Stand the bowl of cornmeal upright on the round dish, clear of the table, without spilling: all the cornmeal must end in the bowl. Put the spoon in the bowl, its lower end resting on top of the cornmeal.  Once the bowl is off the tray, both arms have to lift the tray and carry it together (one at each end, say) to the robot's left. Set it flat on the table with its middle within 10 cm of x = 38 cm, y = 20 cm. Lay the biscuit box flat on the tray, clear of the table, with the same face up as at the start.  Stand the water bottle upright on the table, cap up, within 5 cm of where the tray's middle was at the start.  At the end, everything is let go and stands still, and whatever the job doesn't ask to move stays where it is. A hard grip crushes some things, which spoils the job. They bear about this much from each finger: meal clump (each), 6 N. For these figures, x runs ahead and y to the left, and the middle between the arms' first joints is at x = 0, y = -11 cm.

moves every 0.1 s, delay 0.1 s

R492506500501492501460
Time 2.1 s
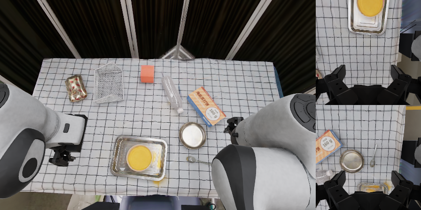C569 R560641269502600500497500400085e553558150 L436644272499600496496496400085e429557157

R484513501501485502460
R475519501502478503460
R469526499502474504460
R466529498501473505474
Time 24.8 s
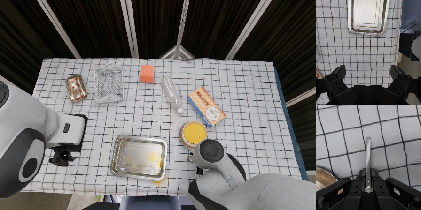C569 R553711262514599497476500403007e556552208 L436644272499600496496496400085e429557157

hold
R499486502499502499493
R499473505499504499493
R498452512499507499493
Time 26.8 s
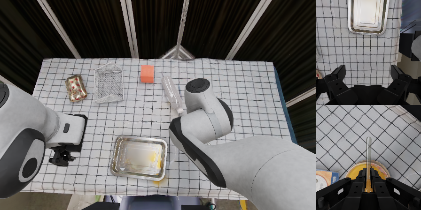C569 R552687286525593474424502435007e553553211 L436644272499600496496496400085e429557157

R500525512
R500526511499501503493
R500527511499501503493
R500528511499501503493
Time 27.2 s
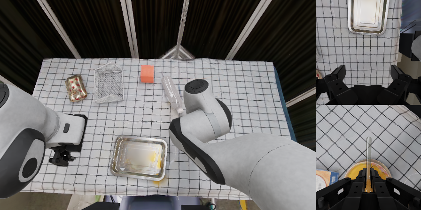C569 R552690287525593474424502436007e553554213 L436644272499600496496496400085e429557157

R500526511499500503493
R500523511499500503493
R501520511499500503493
R501517511499500503493
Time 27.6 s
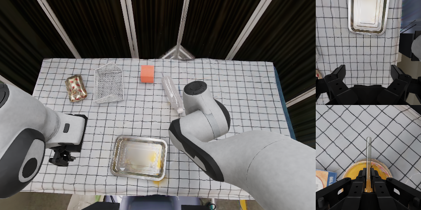C569 R551692287525593474424502435007e554554215 L436644272499600496496496400085e429557157

R501516511500501503493
R501516511500501503493
R501516509
R501515505
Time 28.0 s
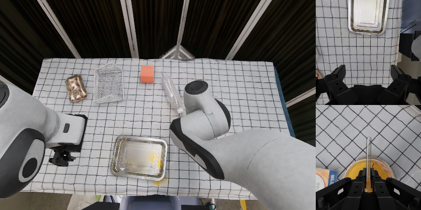C569 R552693289524594475423502436007e554555216 L436644272499600496496496400085e429557157

R500511501
R499506500
hold
R500497499
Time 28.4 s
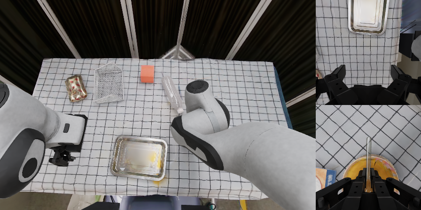C569 R552697290522594473423500437007e555557221 L436644272499600496496496400085e429557157

R500495498
R500495498
R500495498
R500495497
R500495497
R500496497
R500496497
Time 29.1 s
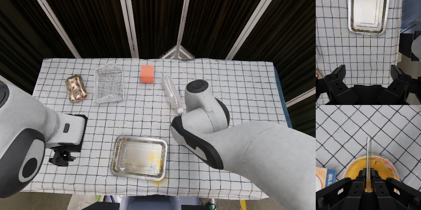C569 R552697290522594473423500436007e555557221 L436644272499600496496496400085e429557157

R500497496
R500499495
R500500495
R500500496
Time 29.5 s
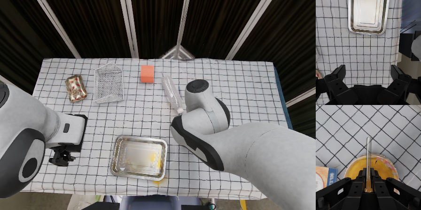C569 R552696290522594474423500436007e555556220 L436644272499600496496496400085e429557157

R500500498
hold
hold
hold
R500500500499500500538 L500500500500500500461
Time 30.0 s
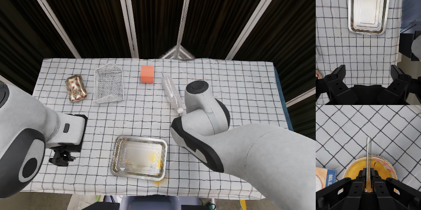C569 R552696289522594474423500436007e555556220 L436644272499600496496496400085e429557157

R500499500499500500538 L500500500500500500461
R500499500499500500538 L500500500500500500463
R499499501500500500528 L500500500500500500477
R497486501500500500516 L502506500500495500492
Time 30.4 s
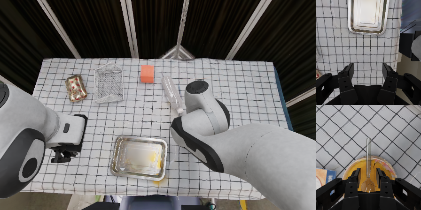C569 R552696289523594473423500436035e555556219 L436644272499600496496496400050e429557157

R496472499500500500505 L504512500500490500500
R492470497500493502500 L506519499500485500500
R487473495499487504500 L508524500501482500500
R483483492499481506500 L509527501501481500500
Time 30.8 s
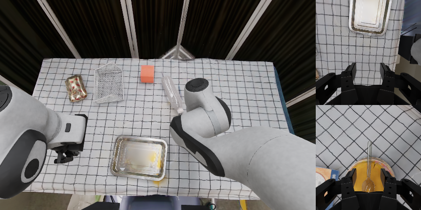C569 R552691289525593474426501433046e554555216 L436646271499600496504496400046e430557157

R482493488498478506500 L509528501501481500500
R482502485498476507500 L509528502500481500500
R481506485498475507500 L508528502500480500500
R481508486499475507500 L508528503500480500500
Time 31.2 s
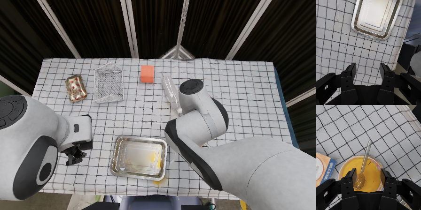C569 R548687287526594478444496417046e552553210 L438653271499600496521497402046e431556158

R481507486499475507500 L508528503501480500500
R481507487500475507500 L509528503501480500500
R481506487500474507500 L509527502501480500500
R481506487500474507500 L509527502500480500500
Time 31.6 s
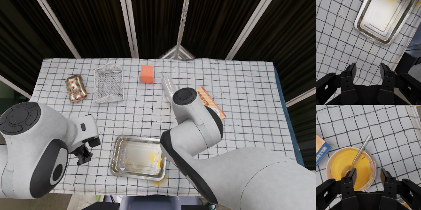C569 R543689284526595482469491405046e551552207 L440660271500600497539498408046e433555160

R481506487500474507500 L508527502500480500500
R481505487500475507500 L508527502500480500500
R481505487499475507500 L508528502500480500500
R481505487499475507500 L509528502500481500500
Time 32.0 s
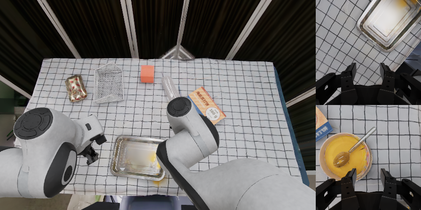C569 R538690281526596488496489401046e550551204 L442666270500600497555498417046e435554163

R480505487499475507500 L509528502500481499500
R480506487500475508500 L509528502501480499500
R480506486500475508500 L508528502501480500500
R480506486499475508500 L508528502500480500500
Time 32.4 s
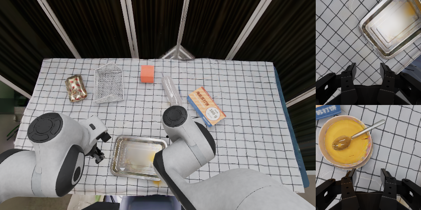C569 R533692278523597493524487404046e549551201 L444673270500600498569499428046e437553167

R480505486499475507500 L508528501500480500500
R480504486499475507500 L509528501500480500500
R480504487500475507500 L509528502500480500500
R480505486500475507500 L509528501500481499500
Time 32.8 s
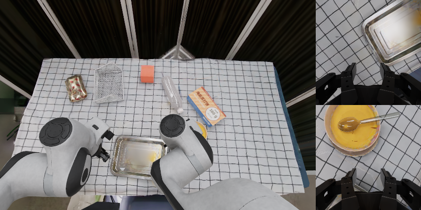C569 R528693275519598496550487414046e548550199 L446679270500600499581499442046e438552172

R481505486500475507500 L509528501500481499500
R481505486499475507500 L509529501500480499500
R481504487499475507500 L509529501500480500500
R481504487499475507500 L509529501500480500500
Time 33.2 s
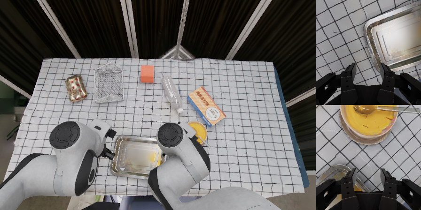C569 R523695271515599499572489431046e548550197 L448686270500600499591500458046e439551178

R481504488499475508500 L509529501500480499500
R482505488499475508500 L509529501501480499500
R483505488500475507500 L508529500501480499500
R485506489500475507500 L507529500500484499500
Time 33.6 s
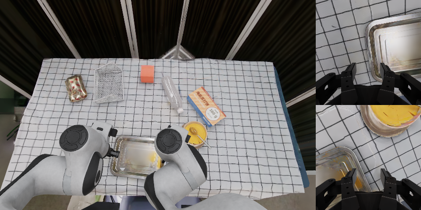C569 R517696268509600500589492454046e547550196 L450692270499600500597501475046e440550186

R485507489500475507500 L507529499500487499500
R487509490499477507500 L506529500500492499500
R488512491499479506500 L505529500500495499500
R490519494500487505500 L504528500
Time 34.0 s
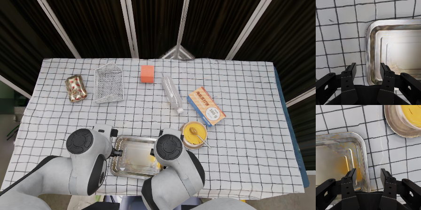C569 R513697265504600500598496480046e547550196 L451699270500600501599500486046e440550195

R491525496500493504500 L503526500
R493529497499498503500 L503523501
R494526498 L504517501
R495526500 L505514501
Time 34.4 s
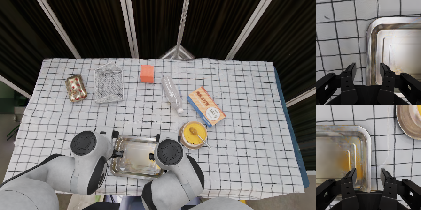C569 R511701263501600501599499489046e547550198 L451705270499600500599501487046e438551204

R495523502 L505512502
R496522504 L506511503
R496521505 L505511503
R496521505 L506511503
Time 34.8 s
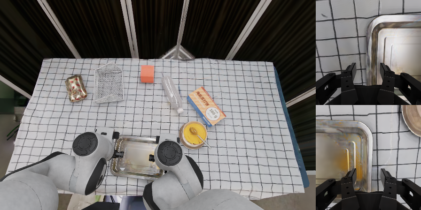C569 R511704262501600501600499491046e545551203 L451707269499600500599501487046e437551208

R495521505500503501500 L505511503
R495520505500503501500 L505511503
R494517504500503501500 L504509504
R493515504499503501500 L503507504
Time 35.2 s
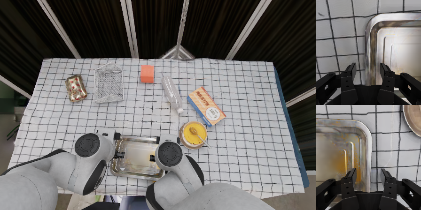C569 R512707262501600501600499491046e545552206 L451709269499600500599501487046e436552211

R493512504499503501500 L503506504
R492511505500503502500 L503505504
R492510505500503502500 L503504504
R492510505500503501500 L503504504
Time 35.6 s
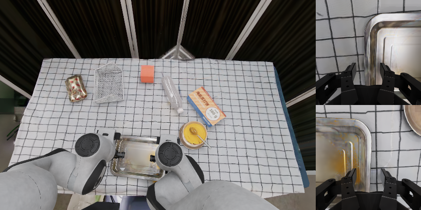C569 R512708262501600501600499491046e545553208 L451710269499600501599501488046e435552213

R494511503 L502504502
R496510502 L501503501
R497507501
R499503500
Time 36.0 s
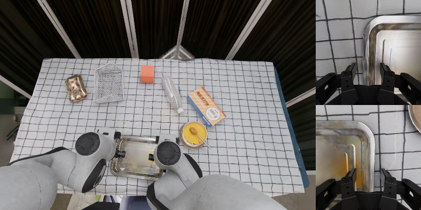C569 R510710263500600501599500489046e544554211 L452711270500600500599500488046e434553215

hold
R501497500 L499498500
R501496500 L499498500
R501496499 L499498500
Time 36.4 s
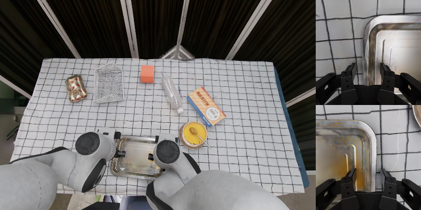C569 R510711263500600500599500488046e543555213 L452711270501600500599499489046e434553216

R501496499 L499498500
R502496499 L499498500
R502496499 L499498500
R502496500 L499498500
R502496500 L499498500
R502496499500500500460 L499498500500500501460
R502497499500500500460 L499498500500500501460
R502498498500500500460 L499498500500500501460
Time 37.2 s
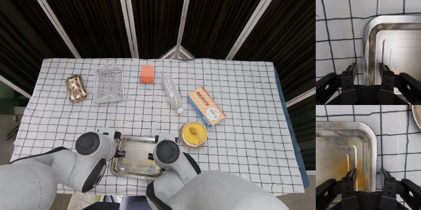C569 R510711264500600501599500488038e544554213 L452711270501600500599499488037e434553216

R503499497499500500469 L499498500500500501470
R500500500500500500480 L500500500500500500479
R500500500500500500480 L500500500500500500479
R500500500500500500480 L500500500500500500479
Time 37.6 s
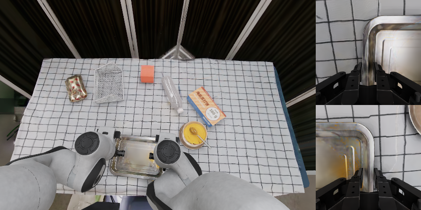C569 R510710264500600502599500488020e544554211 L452711271500600501599500488021e434553214

hold
R494487502 L494487502
R489474504 L489474503
R474462513500499500490 L474462511500499500490
R461454521 L461453517
R455462528499497500490 L455461522501498501490
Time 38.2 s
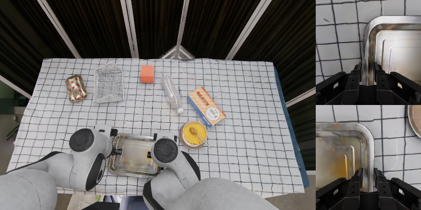C569 R507704266501600503599499488020e544553207 L449705273501600500599499489021e436551209

R453475530498497501490 L453474522500497501490
R454488528497497501490 L454488521499497500490
R455499525496497500490 L455499519498497499490
R453507525496498500490 L453505519498498498490
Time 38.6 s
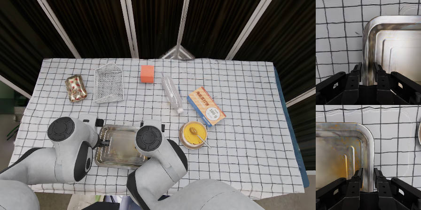C569 R495694275500600505600501491020e544552205 L436695280499600503600502491021e438550199

R453511526495498499490 L452508520498498498490
R451512523495498499490 L451510518498498497490
R450513521495498498490 L451511516498498497479
R449513519496498498490 L450511515498498497479
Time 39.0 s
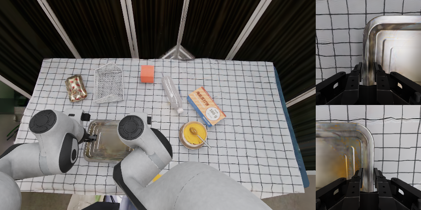C569 R482693282499600505600502494020e540555212 L423694285498600503600502494021e434550202

R448513515496498498490 L448510510498498498479
R447513511496498498490 L447509507498498498490
R446513508496498498490 L447509504498498498490
R446514505496498498490 L447510501498498498490
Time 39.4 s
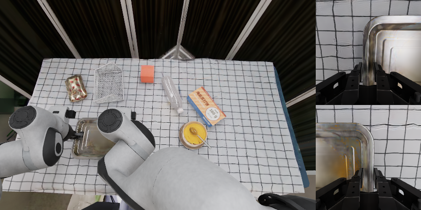C569 R468693286499600505600501496020e535559219 L409695287498600502600502497021e429551207

R447516504496498499490 L448512500499498498490
R454517504497498499490 L454512500
R463523503497499498490 L463518501
R471527504497499498490 L471523503
